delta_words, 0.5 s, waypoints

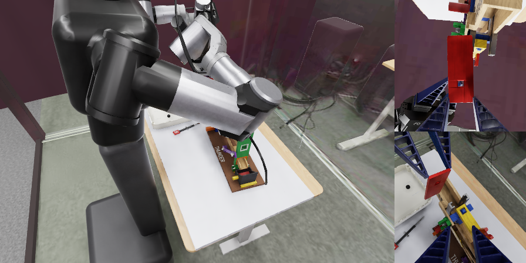R 83 490 756, 33 73 60, 94 -19 -29, 29. L 75 480 844, 19 45 -87, 95 15 29, 32. Camera 821, 0 72 69, 100 0 0

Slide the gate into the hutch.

R left 1 up 1 near 1 open 1 L right 22 up 18 near 16 tipnear 2 cw 2 tipright 7 close 32
